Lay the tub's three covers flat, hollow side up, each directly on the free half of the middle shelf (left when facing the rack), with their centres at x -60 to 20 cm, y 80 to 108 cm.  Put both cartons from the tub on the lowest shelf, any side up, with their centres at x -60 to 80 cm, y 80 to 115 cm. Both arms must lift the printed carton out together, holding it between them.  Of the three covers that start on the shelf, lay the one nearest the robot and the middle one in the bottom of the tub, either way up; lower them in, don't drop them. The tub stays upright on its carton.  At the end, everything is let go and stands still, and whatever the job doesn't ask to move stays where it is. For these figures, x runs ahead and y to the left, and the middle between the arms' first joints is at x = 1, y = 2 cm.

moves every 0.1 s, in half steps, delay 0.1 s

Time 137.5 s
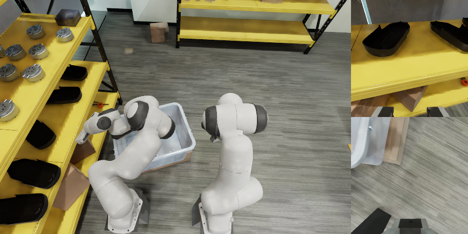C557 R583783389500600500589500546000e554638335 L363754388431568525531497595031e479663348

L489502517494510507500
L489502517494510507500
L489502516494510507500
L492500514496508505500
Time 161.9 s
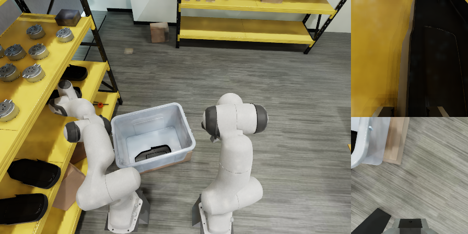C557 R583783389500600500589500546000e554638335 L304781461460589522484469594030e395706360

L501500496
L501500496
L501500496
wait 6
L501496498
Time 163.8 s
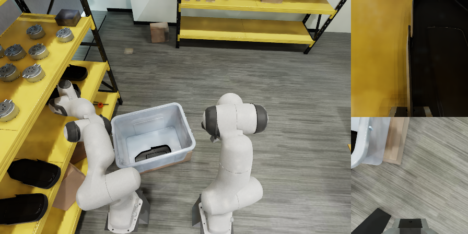C557 R583783389500600500589500546000e554638335 L304781461461589521482470594005e395706361

L502482501500498506495
L511468497500498513495
L523458494503498518495
L543460481508500517495
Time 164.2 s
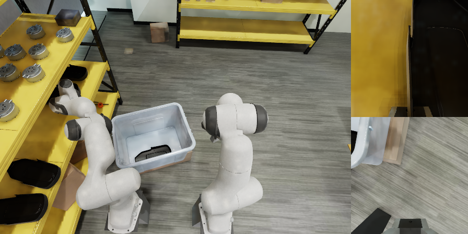C557 R583783389500600500589500546000e554638335 L305779461458588521483469594005e398703362

L561464470511502514495
L583476451515506505495
L600484438520510497495
L623490423520516487495
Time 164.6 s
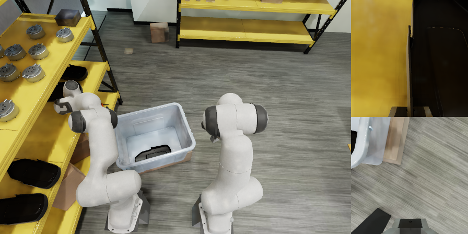C557 R583783389500600500589500546000e554638335 L312774459452583527486462591005e406690365

L640490414521522479495
L655474406515524469495
L660452403513526464495
L656422402504524459495
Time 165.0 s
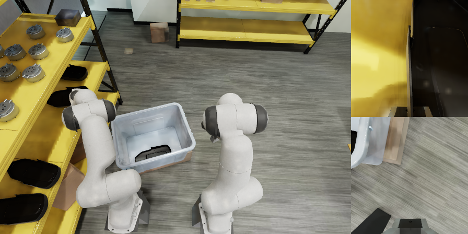C557 R583783389500600500589500546000e554638335 L336776446467586539487455588005e407667357

L649402404498524458495
L643390404489520459495
L642388408481518459495
L644392415473512463495
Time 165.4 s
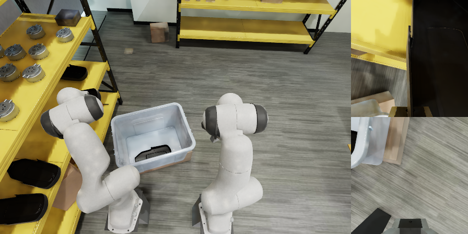C557 R583783389500600500589500546000e554638335 L360765433492593537485463592005e407646342

L648398423470510468495
L646420437469502485495
L641442446467498499495
L624472461471494512495
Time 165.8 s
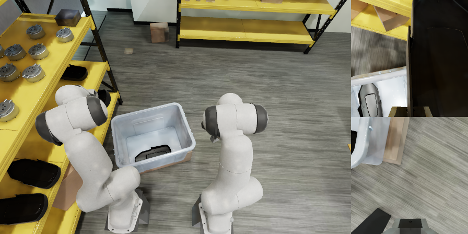C557 R583783389500600500589500546000e554638335 L381754422506597522485480597005e417633331

L610494474475494520495
L593514488480494525495
L582524497483494528495
L577536506485492529495
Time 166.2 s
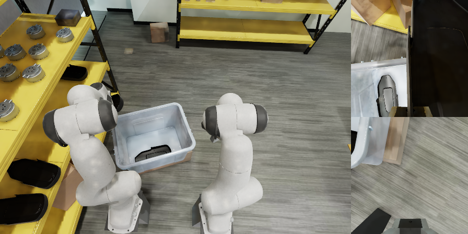C557 R583783389500600500589500546000e554638335 L404756415496600505482495598005e428629327

L577546514487492530495
L588568526489492530495
L598590535491492531495
L608614544494492527495
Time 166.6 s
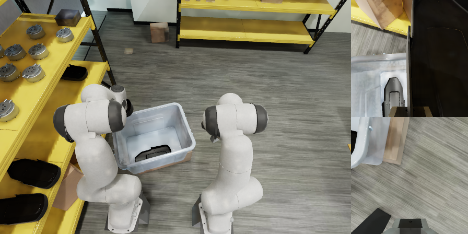C557 R583783389500600500589500546000e554638335 L417761411484599497478499598005e434631330

L611628556495492524495
L607640567499494516495
L603646574502496513495
L598656579506496508495
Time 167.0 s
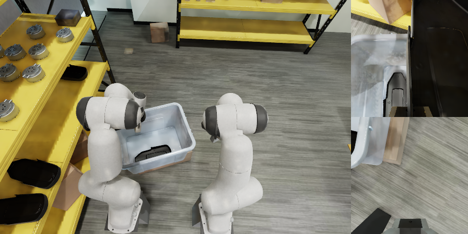C557 R583783389500600500589500546000e554638335 L439780411475596491473502596005e447641343

L600662579510496503495
L598672577511496497495
L597678574512496493495
L588688570513496491495
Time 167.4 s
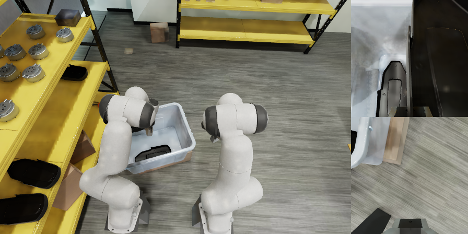C557 R583783389500600500589500546000e554638335 L452798415474596493471499596005e456655353

L578694567511496491495
L563704562510496493495
L551710559510498495495
L541714554510498495495
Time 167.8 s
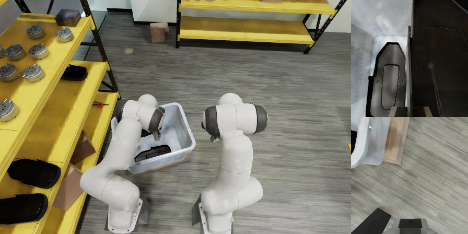C557 R583783389500600500589500546000e554638335 L463823418477597494469498595005e463676362

L533718549510500495495
L526712545508500494495
L521708544508500494495
L517684541508500494495
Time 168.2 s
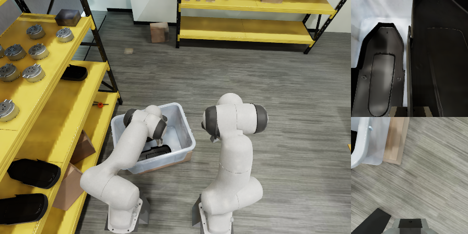C557 R583783389500600500589500546000e554638335 L466850420477597495469498595005e466702366

L514662537508498494495
L511624534506498495495
L509592534506498495495
L507566533506498495495
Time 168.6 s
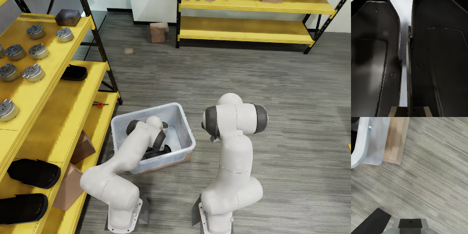C557 R583783389500600500589500546000e554638335 L467871421477597496469496595005e464724363

L506552531504498495495
L504538528
L503530524
L503526520504498495495
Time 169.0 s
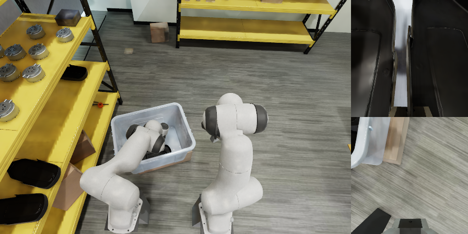C557 R583783389500600500589500546000e554638335 L467876423477597497469496595005e463731361

L502522515504498495495
L502522513
L504518514
L507512519504500495495
